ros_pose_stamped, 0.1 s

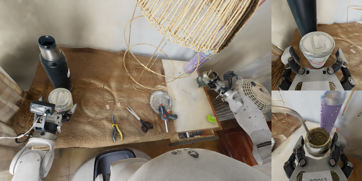R 532 -527 127, 90 39 -21, 39 -92 0, 90. L 401 315 97, 96 -25 -10, -25 -97 0, 126. Camera 149 197 701, 41 -32 -85, -14 -95 29
right_pose: {position: {x: 0.5318, y: -0.5273, z: 0.1269}, orientation: {x: -0.761, y: -0.155, z: -0.617, w: 0.128}}
right_gripper: {position: 0.0898}
left_pose: {position: {x: 0.4012, y: 0.3146, z: 0.0965}, orientation: {x: 0.736, y: -0.091, z: 0.665, w: 0.085}}
left_gripper: {position: 0.1258}

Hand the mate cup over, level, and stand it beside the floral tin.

right_pose: {position: {x: 0.5158, y: -0.5013, z: 0.1318}, orientation: {x: -0.758, y: -0.172, z: -0.614, w: 0.141}}
right_gripper: {position: 0.0487}
left_pose: {position: {x: 0.3847, y: 0.3177, z: 0.0970}, orientation: {x: 0.736, y: -0.092, z: 0.665, w: 0.084}}
left_gripper: {position: 0.1262}
